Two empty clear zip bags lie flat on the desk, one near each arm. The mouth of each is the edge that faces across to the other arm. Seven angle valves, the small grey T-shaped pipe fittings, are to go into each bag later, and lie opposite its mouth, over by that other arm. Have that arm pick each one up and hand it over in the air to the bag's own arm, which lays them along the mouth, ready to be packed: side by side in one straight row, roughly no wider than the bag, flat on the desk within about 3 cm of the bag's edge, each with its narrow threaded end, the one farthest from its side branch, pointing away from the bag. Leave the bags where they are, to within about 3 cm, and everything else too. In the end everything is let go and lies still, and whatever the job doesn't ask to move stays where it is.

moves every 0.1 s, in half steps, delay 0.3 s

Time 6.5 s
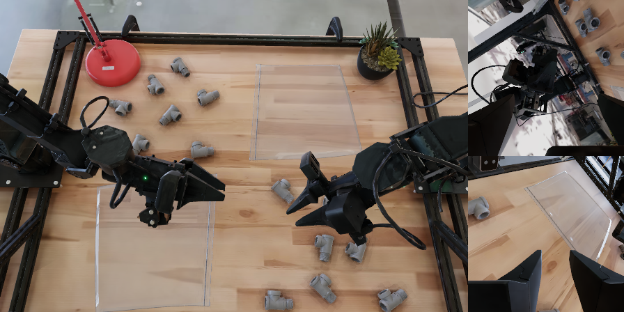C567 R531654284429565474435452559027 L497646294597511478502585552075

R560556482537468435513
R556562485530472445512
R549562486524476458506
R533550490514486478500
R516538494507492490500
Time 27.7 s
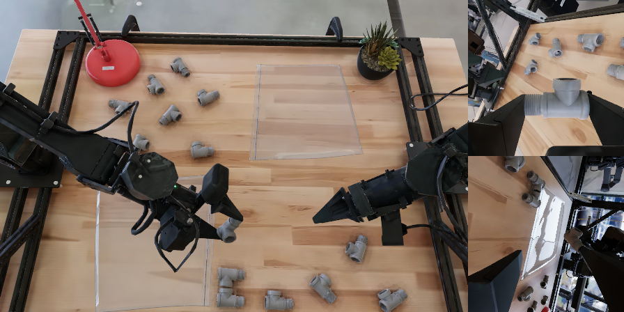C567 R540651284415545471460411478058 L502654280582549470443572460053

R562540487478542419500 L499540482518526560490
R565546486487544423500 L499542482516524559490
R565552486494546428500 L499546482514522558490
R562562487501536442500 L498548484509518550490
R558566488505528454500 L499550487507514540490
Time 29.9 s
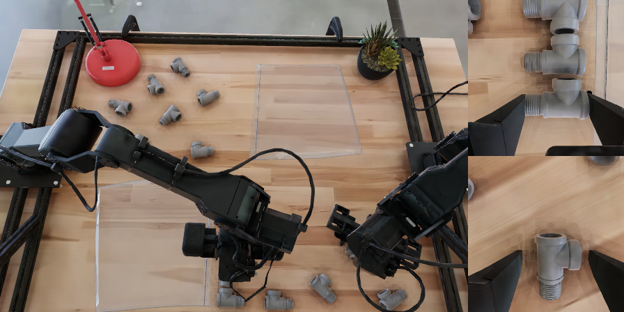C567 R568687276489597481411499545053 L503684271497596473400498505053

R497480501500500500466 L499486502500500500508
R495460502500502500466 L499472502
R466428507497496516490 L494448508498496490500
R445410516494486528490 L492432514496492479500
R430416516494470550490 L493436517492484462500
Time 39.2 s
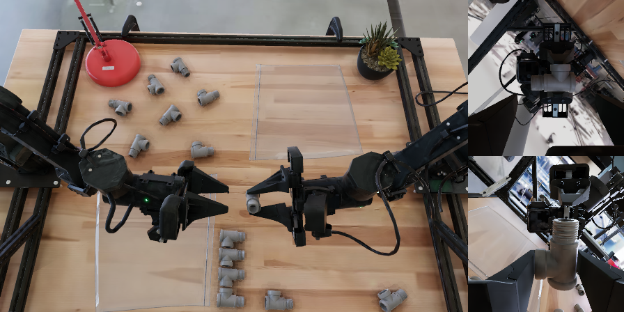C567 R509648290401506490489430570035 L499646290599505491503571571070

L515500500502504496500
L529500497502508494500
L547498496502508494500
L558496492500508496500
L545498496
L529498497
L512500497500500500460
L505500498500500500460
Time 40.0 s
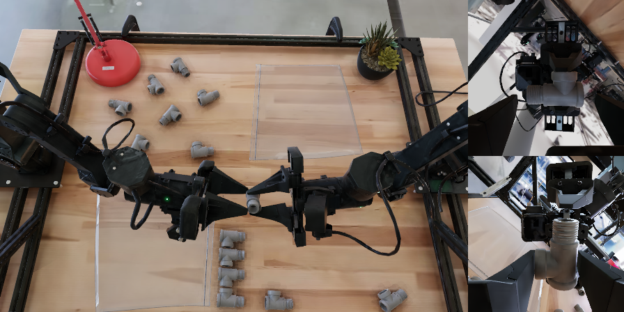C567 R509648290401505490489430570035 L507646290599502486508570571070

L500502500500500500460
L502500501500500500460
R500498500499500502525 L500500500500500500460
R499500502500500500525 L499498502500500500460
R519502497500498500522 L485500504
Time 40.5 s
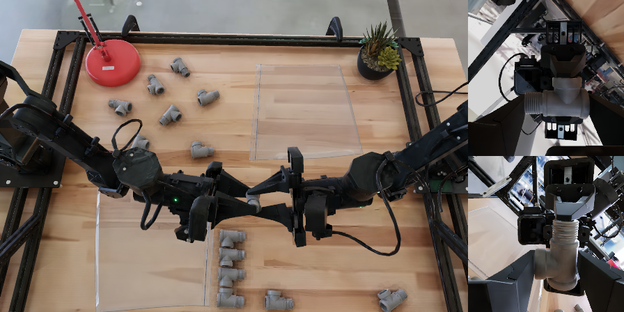C567 R509648290401505490489430570035 L511646289599502485509570571054

R539502495500496500505 L472502503
R575512478493488486500 L461522505494504515490
R600518460487482475500 L456536505488508532490
R606524452480480455500 L472544505481508550490
R595526452478480440500 L486540503477508560490
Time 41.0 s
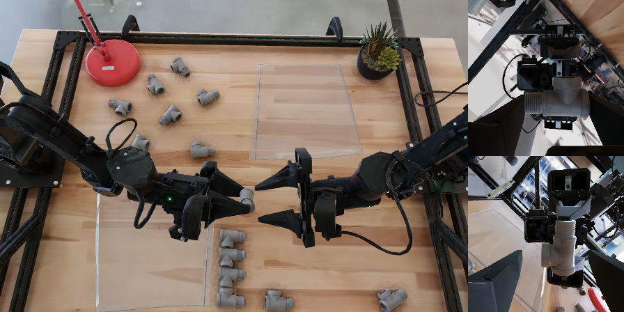C567 R515647289401506487487430570058 L507647290599504485508570571054

R585526454475488431500 L496536500474504565490
R583526453477492427500 L498534499473500567490
R578522455484500426500 L500530500475494568490
R575526458489504424500 L500528500474492570490
R575528456496508424500 L498530499476486570490
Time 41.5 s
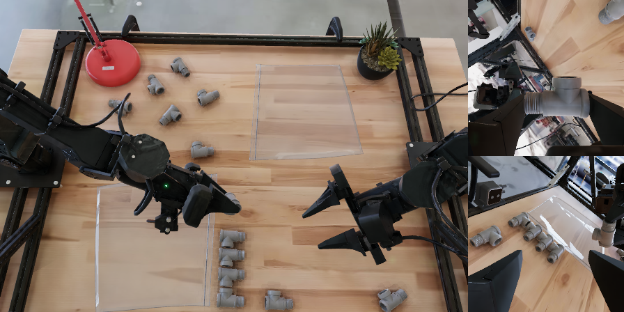C567 R539653278416545470450459576058 L502657291586545477475578557054

R575530458502514425500 L498530499478482571490
R577530457513516429500 L498532499482478573490
R578532455520518434500 L500530500484474572490
R581538452525516441500 L500532500487470571490
R582544450528514449500 L500536500490468570490
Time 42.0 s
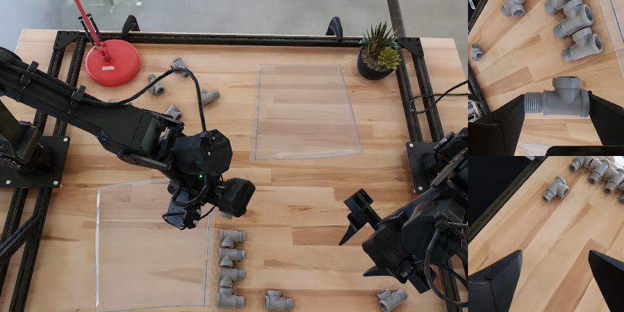C567 R558659267457586472443499582058 L502663291550582473426557536054

R577552453527506464500 L498540499495470561490
R569556456523498477500 L500538500498474551490
R543548471513496490500 L503532499498484530490
R522538485504496495500 L502526501499494513490
R503520497 L502514501
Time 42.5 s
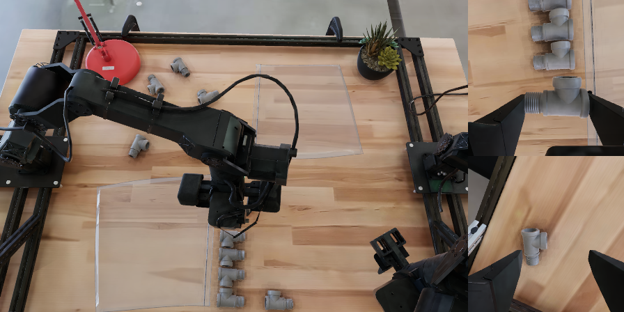C567 R577670255496600496453502588058 L503672291504596473401507509054

R502506501 L500506500
hold
hold
hold
hold
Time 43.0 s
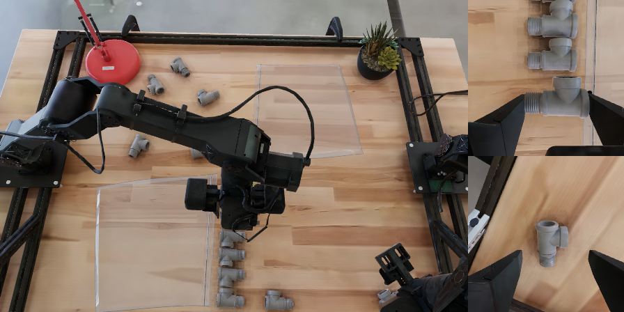C567 R581676252499600499451500587058 L503677291496596473400497504054

R501514498 L500506500
R502526496 L503512499503498499490
R503544497502498501500 L501524498
R501554498 L500534500505498498490
R500544500 L502534501
R498528499 L501528503
R498512499500500500460 L500516500
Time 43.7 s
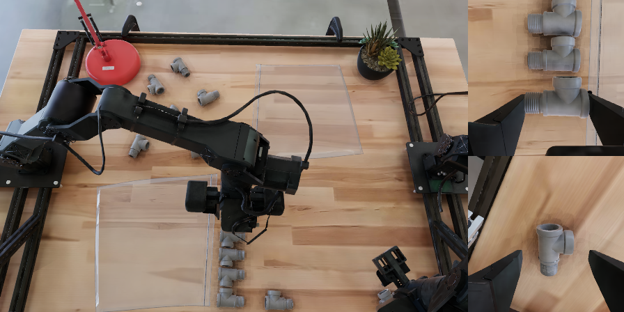C567 R582682252499600500450500587058 L503680291497596474400498504054

R499504502500500500460 L500510500
R499502502500500500460 L500504500500500500514
R499502502500500500466 L500504500500500500510
R497482503500502500466 L500488500500500500508
R491462505500504500466 L498476499
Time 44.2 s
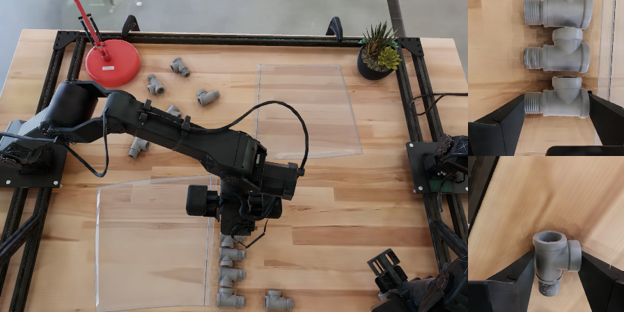C567 R582687252499600500450500587035 L503685291498597475400499503054

R463434521491526505490 L496452500500506489500
R437418536484548511490 L494434499501512478500
R422426545472572519490 L494440499503522458500
R420440544464584524490 L496452500506528446500
R421452542454590526490 L496464500511528439500
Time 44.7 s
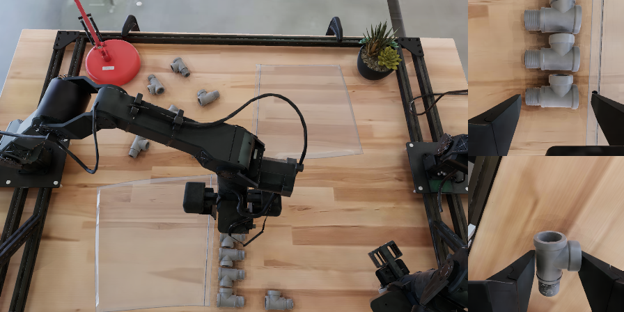C567 R577678255497600497460502591035 L503678291501597475400503505063

R424456539449592528490 L497464501513526438500
R429462539442590528490 L496466500514524436500
R430466537439588526490 L496466498516522437500
R431468538432582525490 L496470500520518439505
R431466538428580526490 L494470499522516438505
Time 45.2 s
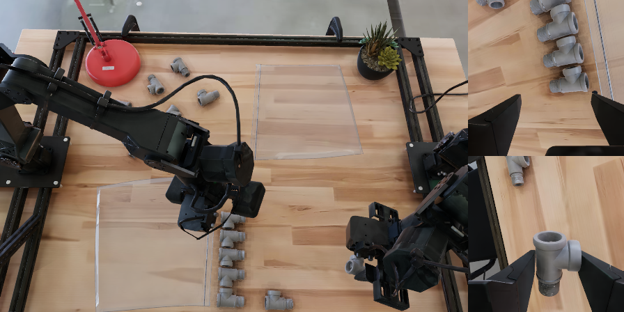C567 R558664265465590475528536589035 L501667291541588477417547529063

R431468538423574528490 L493468501522510438505
R431468538423568528490 L493466501522508440500
R428470541420560529490 L493464501523504440500
R425470544418556530490 L491466501524500443500
R421470547420548533490 L488462502524496443500
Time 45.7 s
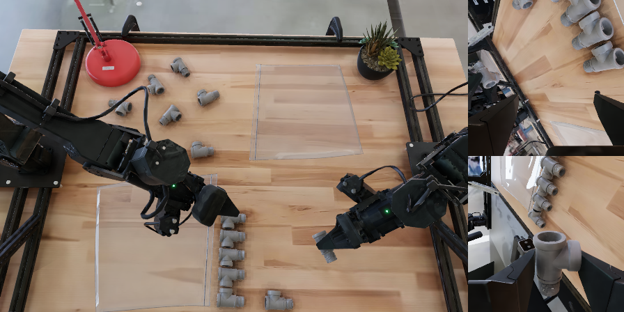C567 R541657274426559468556581519035 L499660290578559480457575551068

R418468550422542534490 L488460502522494444500
R416470549440532529490 L493458501517492455500
R416474544458526521490 L497456501516492463500
R435482529477516512490 L508470501509494480500
R456490516489508506490 L515484500504496491500
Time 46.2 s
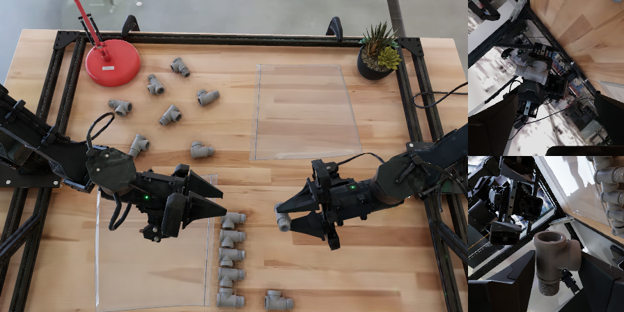C567 R523651284404520479528581448035 L497652290597521487492575566069

R481498505 L513496501
R493498501 L506500502
hold
hold
hold
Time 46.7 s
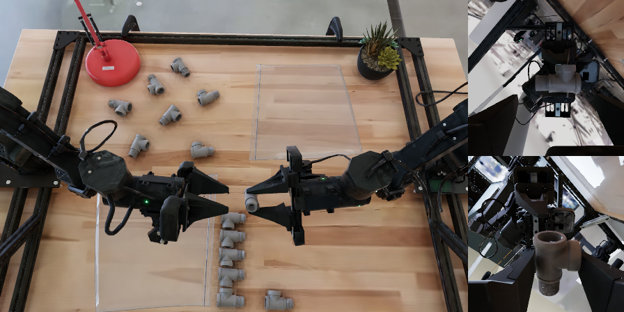C567 R509648291401507489512570429035 L499646290600505492502571571069

L515502500
L530504502
L545502502
L555504500499500502500
L544502499
L527502498
L512500498500500500460
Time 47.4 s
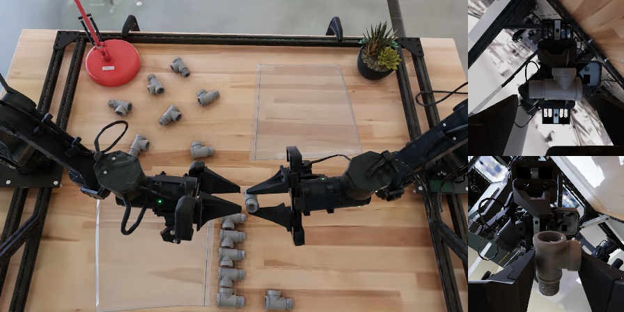C567 R509648291401507489512570429035 L506646290600505493502571571069

L504500500500498500460
L502500501500498500460
L503500499500500500460
R500502500501500498525 L500500500500500500460
R500502500501500498525 L500500500500500500460
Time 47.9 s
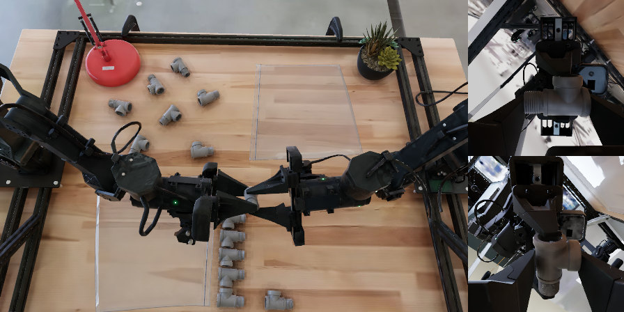C567 R509647291401507489512570429035 L511647290600506493501571571053

R518502495500498500522 L484504502
R537504490500496500505 L469506506
R552518461525484487500 L459522515494504519490
R553528438551476476500 L457538523486508538490
R541532430577466468500 L473548523477508558490
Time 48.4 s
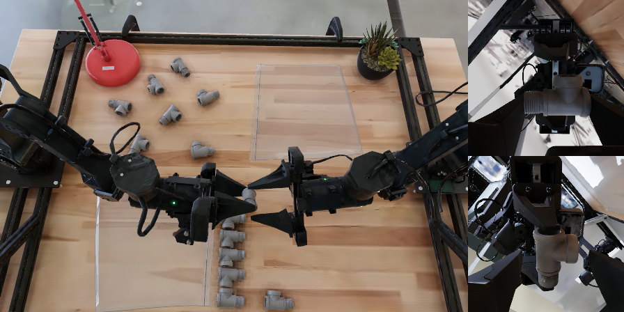C567 R511648290401507488513570430058 L509647290600506493501571571053

R528532436587462464500 L488542519473506567490
R516524444591456465500 L498536514471500572490
R515528445591450465500 L498536514471496572490
R512528451589444464500 L499534513470488574490
R514530452587438464500 L500534511469484576490
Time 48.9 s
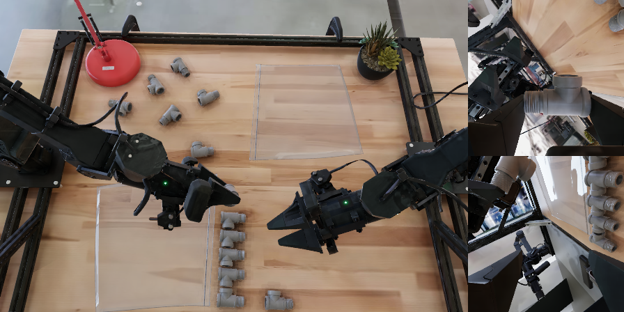C567 R521654276412540476545588482058 L502656295588544486472576559053

R513532454583432464500 L499536508473480578490
R511534455579428464500 L500536511475476578490
R511538450570424463500 L500538511478470577490
R511542448565422460500 L498540510479468578490
R510550452552432466500 L499544508486470568490
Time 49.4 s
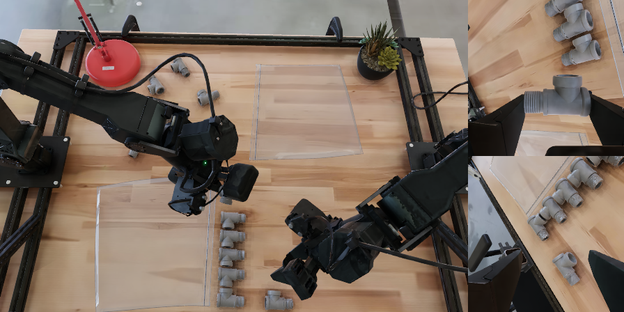C567 R524660264440578481555558561058 L502663298552583479426556536053

R506554457539442471500 L501544507491472557490
R503550473521466481500 L503538503497482533490
R502538486508486491500 L502530501498492514490
R500520496 L500516500
R499508497
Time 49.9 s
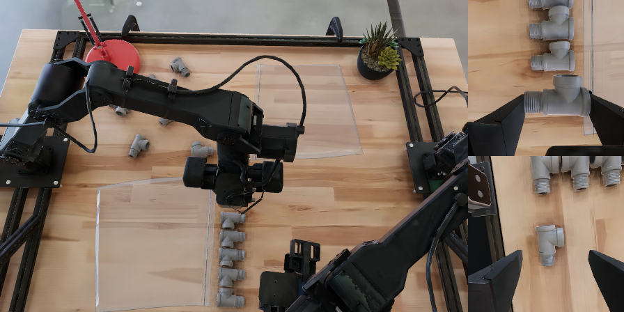C567 R526672251476597499509503600058 L503674301499596473400501506053

hold
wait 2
R498512504 L502506501
R496524505500498500500 L501516503504500502490
R492544503 L503528503506500501490
R489554500 L501536503506500501490
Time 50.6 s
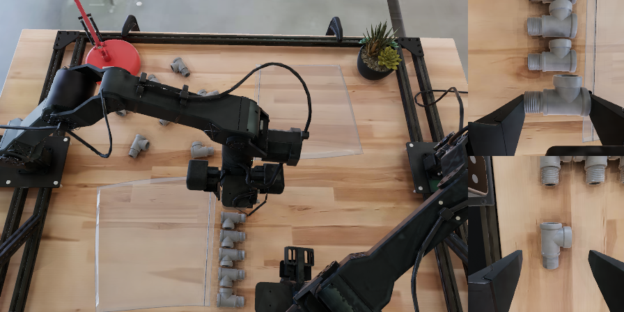C567 R526676250478598500505501600058 L503677301496596473400497504053

R494544499 L500534500
R496528500 L500528500
R497512501502500501460 L502518501
R499506502502500501460 L502512501
R501502503500500500460 L500508500502500501514
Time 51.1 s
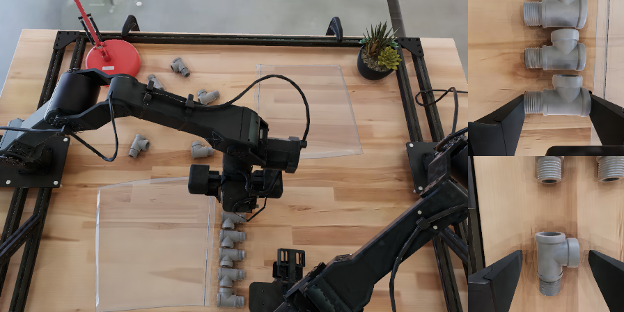C567 R524685250479598500505501600058 L504683301496597476400497504053

R502502501500498500466 L500504500502500501510
R503482503500500500466 L498486499500500500508
R501462507500502500466 L498468499
R496432524489524510490 L495442496503508482500
R491412542475544522490 L492424492506518466500
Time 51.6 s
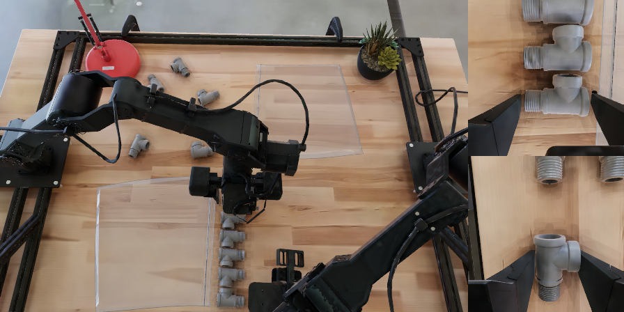C567 R524686251478598500504501600035 L504685301496597476400497504063

R489422552460568533490 L494430489511528444500
R487438551448578539490 L493442491516532433500
R488452549437582540490 L495454491521530426500
R486456548431580540490 L496454489524528423500
R486458548422576539490 L493458491526524424506
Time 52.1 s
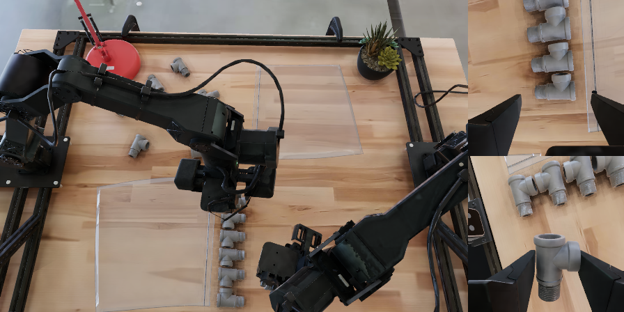C567 R522670259461592492536523591035 L502671299520596479405524519062

R486458548418572539490 L492456488528520425506
R488462549414566539490 L492456488529512428506
R487462551411562540490 L491454490529508428500
R484462558409554539490 L490454487530502430500
R481460564408550541490 L487450484529500432500
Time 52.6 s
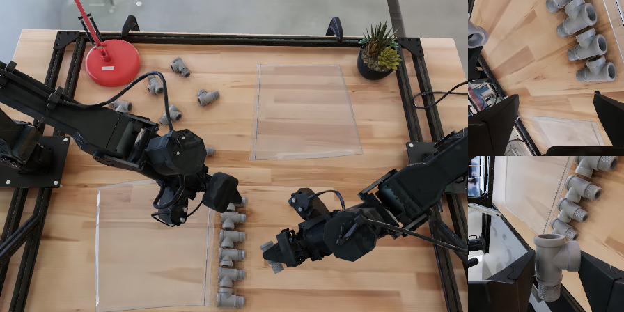C567 R519659271424562482559578519035 L499660296572569487444567548068

R476462566423540537490 L490448483523496442500
R472464564436532531490 L493450482517496455500
R471476546464520517490 L506464485509496473500
R473488528483512508490 L517480492506496487500
R483494510497504503490 L513494499
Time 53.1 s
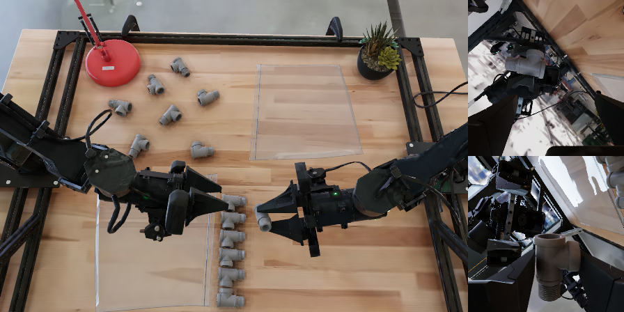C567 R513650286403521491522576439035 L497649291598521495487573567070

R495498502 L504496500
hold
hold
hold
hold
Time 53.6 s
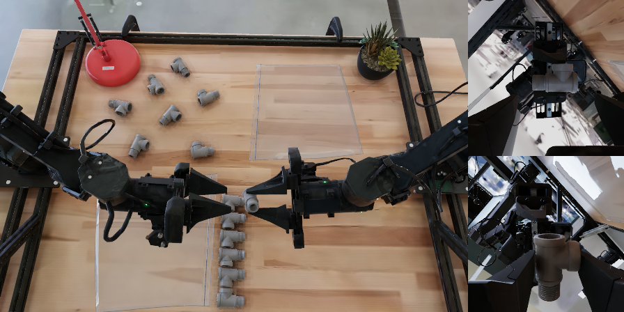C567 R509648291401514497512569429035 L499645290599513498493572570070

L515502500
L529504497
L546504498
L555506500500498500500
L542504498
L527504498
L512502498500500500460
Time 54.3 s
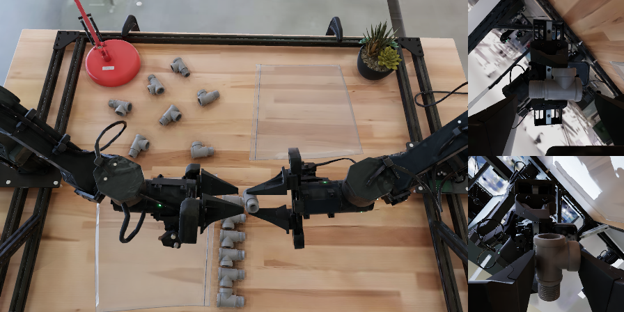C567 R509648291401514496512569429035 L506646290599513498492572569070

L504502502502500501460
L500500500502500501460
L502500501499500502460
R500500500500500500525 L500502500499500502460
R499500502500500500525 L501502498500500500460
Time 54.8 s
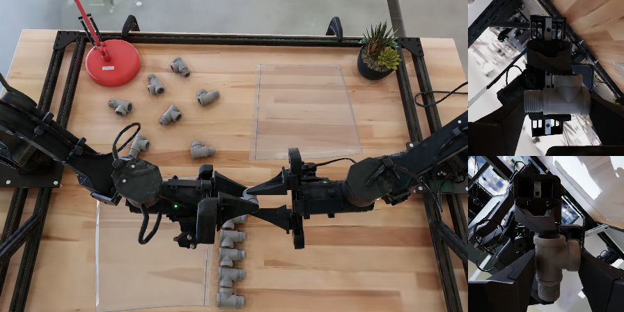C567 R509648291401514496512569429035 L511646290599513500491572569053

R511500500500500500522 L482504501
R523498503500500500505 L465504507
R545496511507498499500 L458524526492502523490
R560494517513494499500 L461540544486504544490
R560494522529490499500 L476550546475504563490
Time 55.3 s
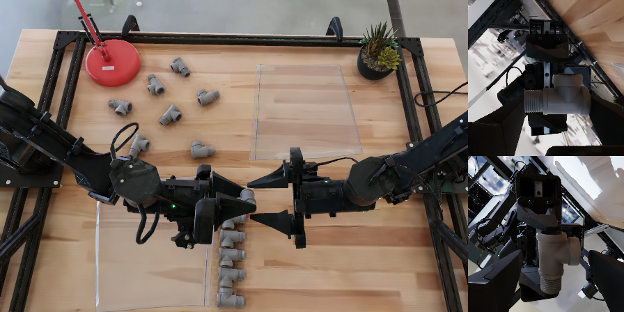C567 R510647291401514496512569429058 L510647290599513499491572569053

R553494523539486501500 L490548539468502573490
R548496525545484502500 L497540532464496578490
R544494525547484503500 L498540530464490583490
R541494526547484503500 L500542526464482585490
R539494526547484503500 L500542524466478585490
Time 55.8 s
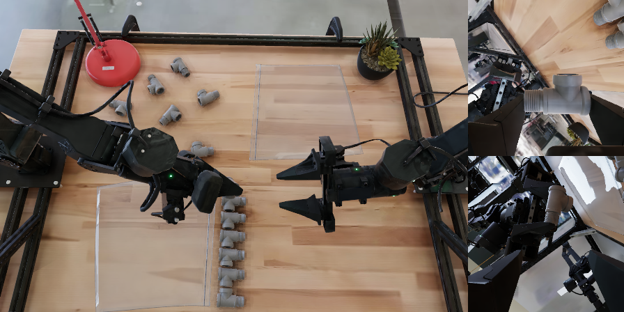C567 R522645295401515492517580443058 L502655299586550494462572558053

R540496528547486503500 L498546525467470586490
R540494533546488505500 L498548525470466585490
R540494533537492505500 L500552524477466575490
R540494534527496503500 L503554519482470562490
R530496526515500500500 L502548510491482537490
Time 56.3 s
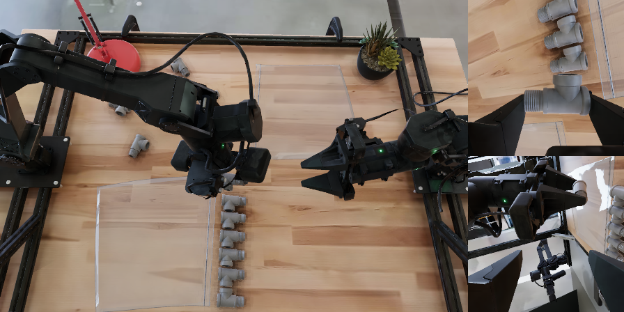C567 R533643302403517484519596481058 L503664306534592482412538528053

R519498517507502499500 L502536505496492515490
R508498506 L502518501
R503502503 L501508498
hold
hold
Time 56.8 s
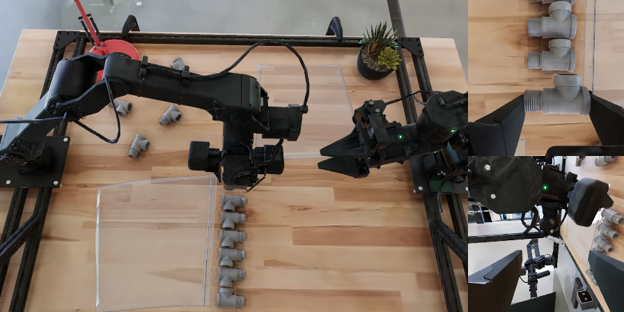C567 R541641309403518484518598502058 L504676310496596473400497504053

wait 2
L501506503
L502512505502498501490
L500526504504500500490
L501536503506500501490
L500536500
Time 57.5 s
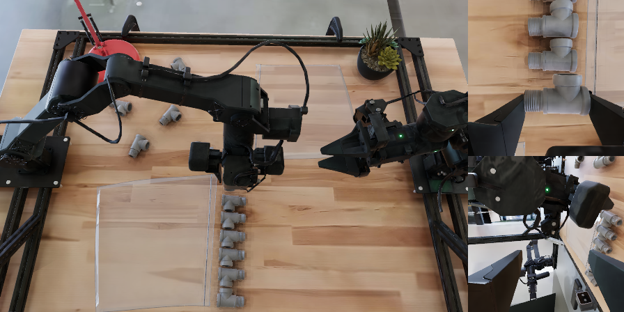C567 R541641309403518485518598502058 L504677311496596473400497504053

L500528500
L500518500
L500512500
L500506500500500500514
L499504502500500500510
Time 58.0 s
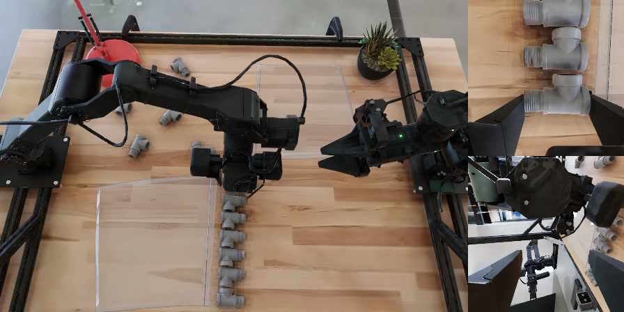C567 R541641309403518485518598502058 L504684311496597476400497504053

L496482505500498500508
L495460511
L486440548501472503500
L475430583503446508500
L470446600507414514500
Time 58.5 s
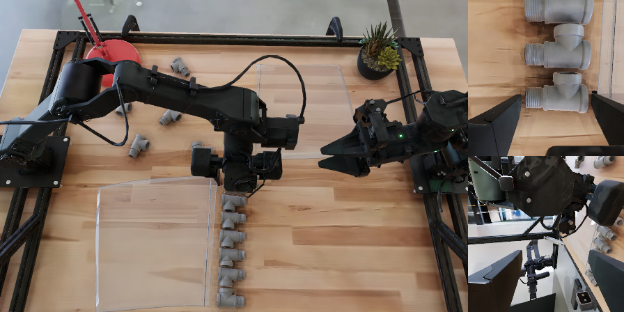C567 R541641309403518485518598502058 L504683312497597476400498503062

L472460597510398517500
L472476590510386517500
L473480588511384516500
L472486586509382515508
L475490587508382512508
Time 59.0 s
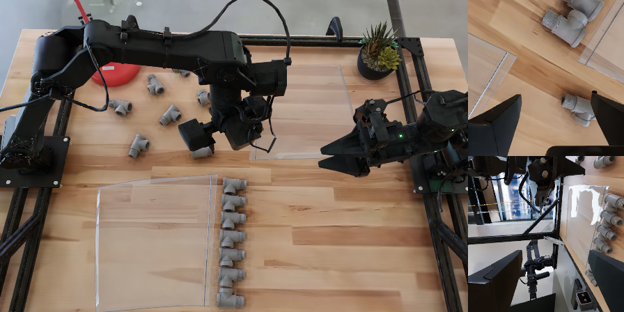C567 R541641309403518485518598502058 L499670332501598482418491444062

L474492591509382510510
L472494597509384510505
L472496597508400506507
L472500595506418502505
L482508568504452502500
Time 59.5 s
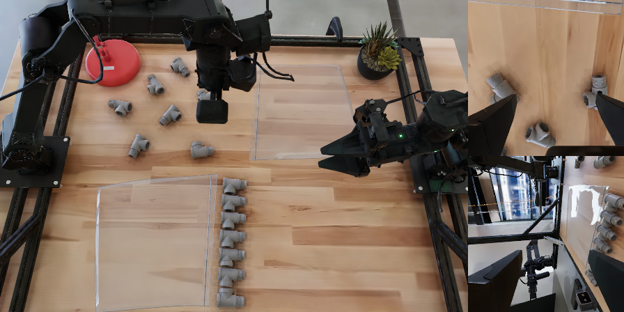C567 R541641309403518485518598502058 L493667356502600495507495400073

L487512545502476501500
L495508517500494500500
L498504506
hold
hold
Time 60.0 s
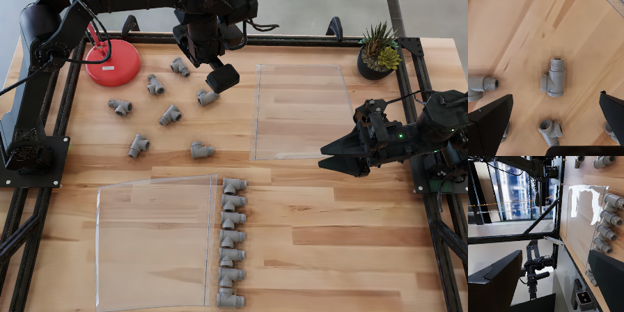C567 R541641309403518485518598502058 L487668373501600501554500416078

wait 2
L498510490500502500494
L494516484500504500494
L495548487501506503488
L499572493502508501492
L500576496500504500489
L500566500500502500493
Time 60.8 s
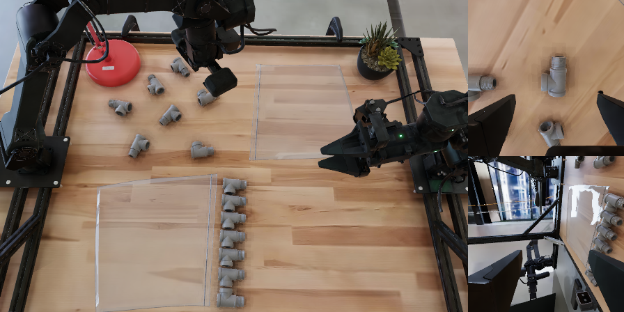C567 R541641309403518485518598502058 L486671372500600501553500415072

L502542501
L502528501
R496500509500504500500 L502512501500500500460
R492502518500506500500 L502504501500500500460
R483504540499514502500 L499500502500500500460
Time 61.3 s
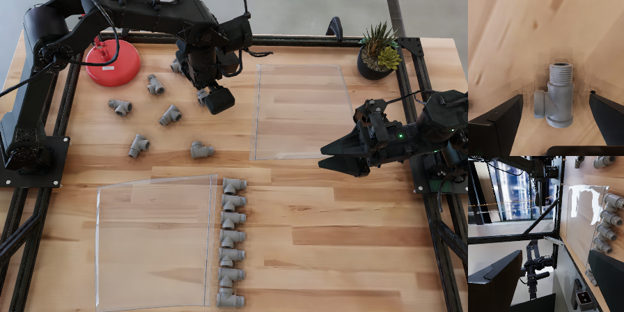C567 R541641309403518485518598502058 L486686371500600501551500414059

R477504558499522502500 L500500500500500500466
R474506565495524502500 L499480497500500500466
R473506567489526504500 L499458497500500500466
R473506567485526509505 L508428492510500476490
R473506562484526511505 L513410484521500452490
